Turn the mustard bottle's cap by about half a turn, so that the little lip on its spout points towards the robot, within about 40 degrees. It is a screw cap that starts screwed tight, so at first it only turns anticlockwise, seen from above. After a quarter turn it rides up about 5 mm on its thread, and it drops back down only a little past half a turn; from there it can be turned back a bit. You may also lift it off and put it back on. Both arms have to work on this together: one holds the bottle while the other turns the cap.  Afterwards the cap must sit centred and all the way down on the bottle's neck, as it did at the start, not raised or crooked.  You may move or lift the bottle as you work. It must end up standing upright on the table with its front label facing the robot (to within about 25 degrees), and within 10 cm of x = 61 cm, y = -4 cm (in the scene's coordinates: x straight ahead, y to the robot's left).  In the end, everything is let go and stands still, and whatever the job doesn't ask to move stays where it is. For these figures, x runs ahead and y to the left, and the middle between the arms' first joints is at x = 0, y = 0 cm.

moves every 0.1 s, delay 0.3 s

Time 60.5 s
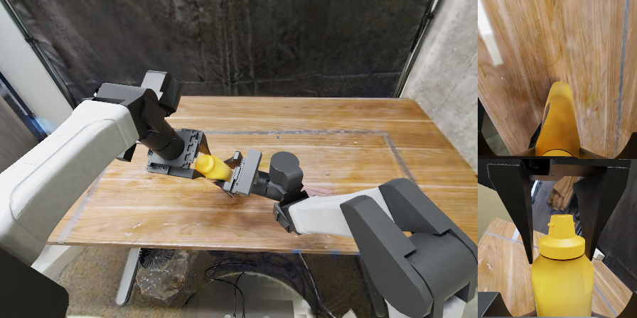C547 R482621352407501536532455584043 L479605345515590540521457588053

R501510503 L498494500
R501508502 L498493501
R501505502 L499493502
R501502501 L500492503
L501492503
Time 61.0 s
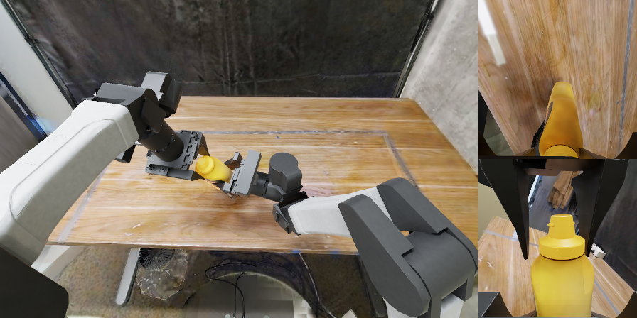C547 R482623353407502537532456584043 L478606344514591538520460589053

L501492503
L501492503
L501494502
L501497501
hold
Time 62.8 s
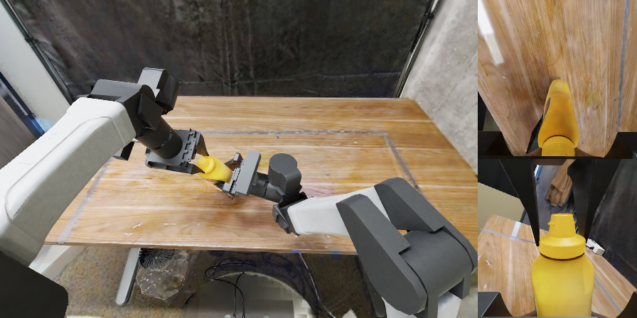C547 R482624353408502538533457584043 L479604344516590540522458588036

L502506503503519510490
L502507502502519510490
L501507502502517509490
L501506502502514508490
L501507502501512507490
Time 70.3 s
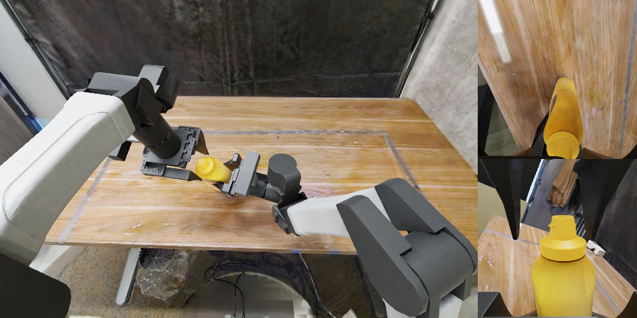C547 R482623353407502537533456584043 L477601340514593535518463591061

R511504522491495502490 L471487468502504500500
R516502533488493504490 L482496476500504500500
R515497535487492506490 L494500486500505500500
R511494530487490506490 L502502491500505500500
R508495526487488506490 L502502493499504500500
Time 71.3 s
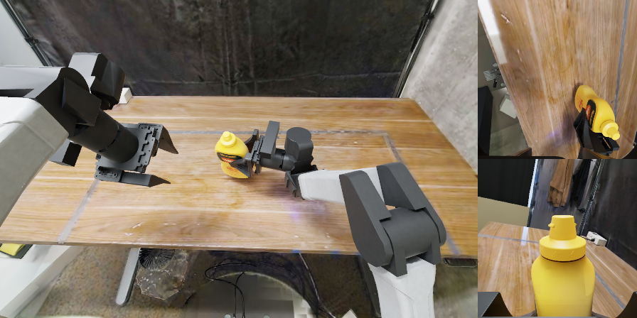C547 R493626373405502531529476593043 L465592331515590540517458589061

R507497517490491504490
R506502514489492504490
R506504513490492503490
R504509510491493503490
R502512506493494502490
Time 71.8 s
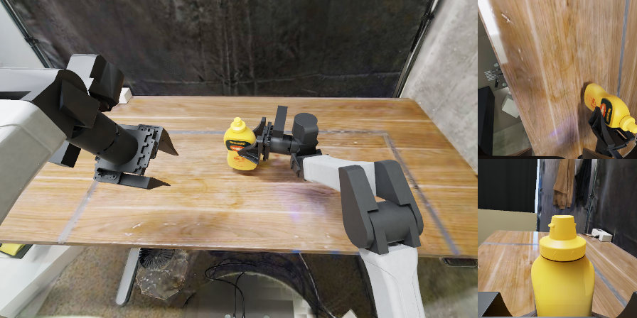C547 R499626384403501523523491597043 L465592330516590540519457589061

R501512503494495502490
R499510501496495501490
R499506501498496501490
R499504500499497501490
R499503500
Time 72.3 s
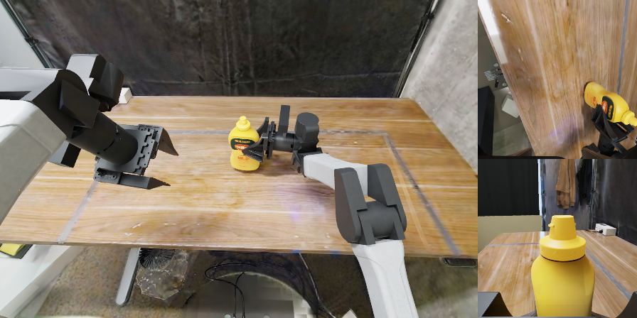C547 R501632387402500519519500598043 L465592330516590540519457589061

R499505500
R499507500
R499508500
R499505500
R499502500
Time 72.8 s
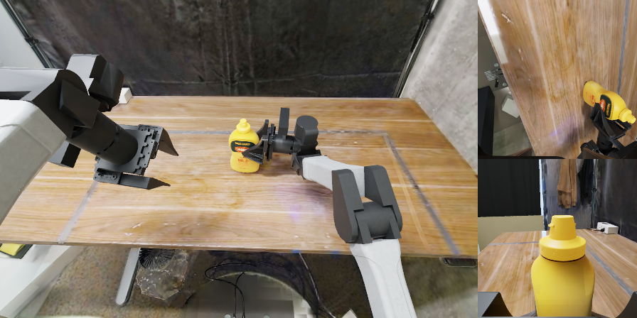C547 R501634387402499518518500598043 L465592330516590540519458589061

hold
hold
hold
hold
hold
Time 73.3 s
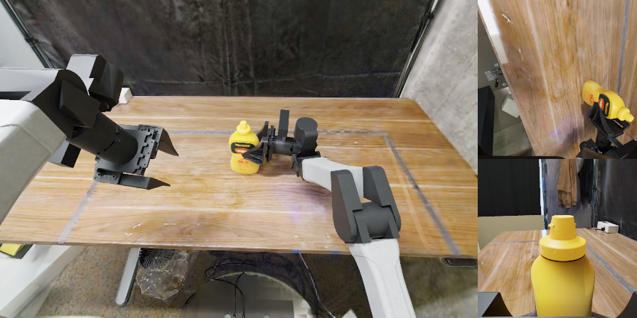C547 R501635387402499518518500598043 L465592330516590540519458589061

hold
hold
hold
R500501500500499500531
R500501500500500500531
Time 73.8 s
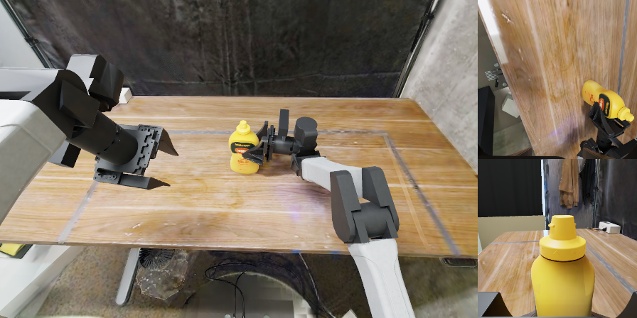C547 R501635387401499517517501599043 L465592330516590540519458589061

R501501499500500500526
R502500500500500500505
R512500498500501500500
R521500497500503500500
R536502494499505500500
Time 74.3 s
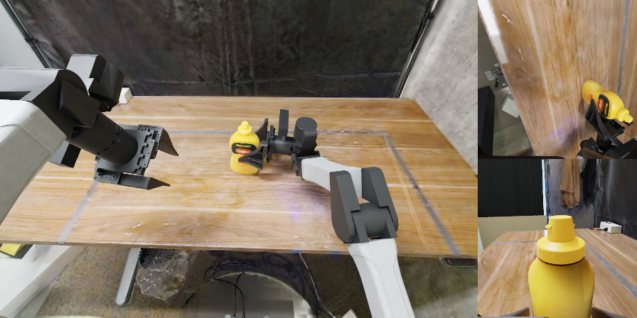C547 R500635387401499516516501599075 L465592330516590540519458589061

R546498491499506499500
R549482489501508500500
R547464488506509500500
R536456488508509500500
R525458488506509500500
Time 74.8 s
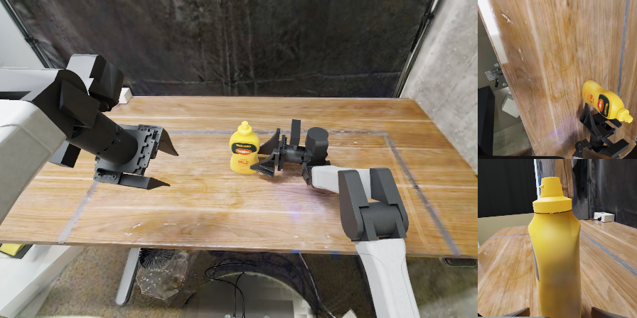C547 R515644385403501523523507597074 L465592330516590540519458589061

R512468491505506500500
R504478495503504499500
R500483497503503499500
R500483498503502500500
R500481499505502500500
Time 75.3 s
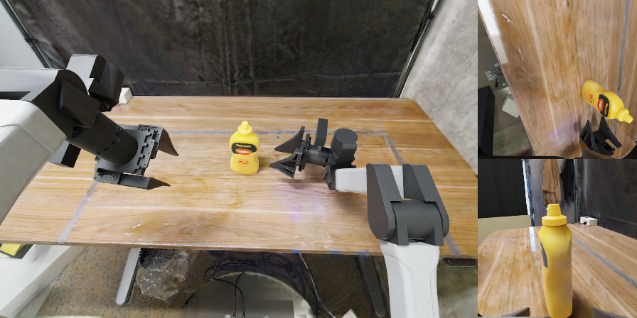C547 R526636381405500531531504595074 L465592330516590540519458589061

R500480499505502499500
R500483499503502500500
R499487501503501500500
R499494501
hold
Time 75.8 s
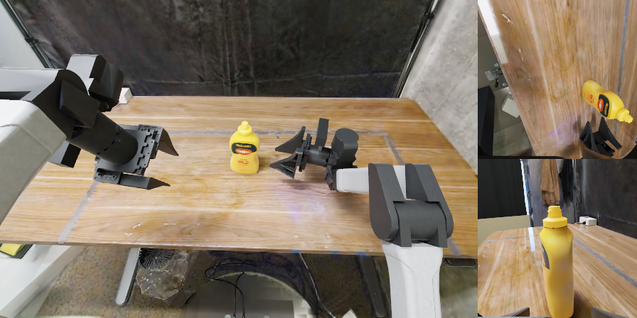C547 R526634380405500532532503595074 L465592330516590540519458589061

R499503499
R499503499
R500502499
hold
hold
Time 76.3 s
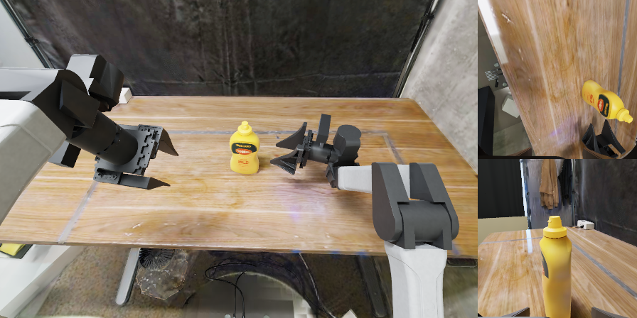C547 R526632381406499533533501594074 L465592330516590540519458589061

hold
hold
hold
hold
hold
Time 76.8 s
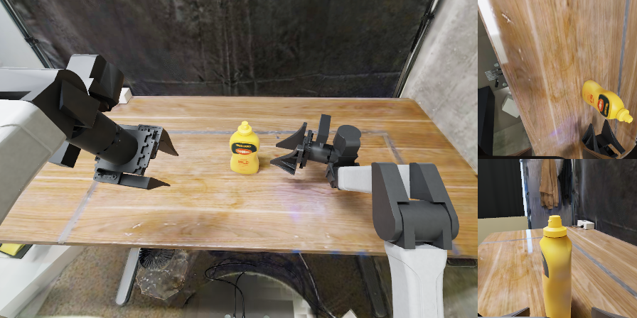C547 R526632381406499533533501594074 L465592330516590540519458589061

hold
hold
hold
hold
hold
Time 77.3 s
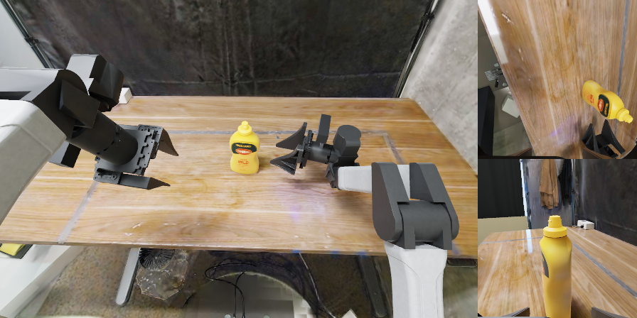C547 R526632381406499533533501594074 L465592330516590540519458589061

done
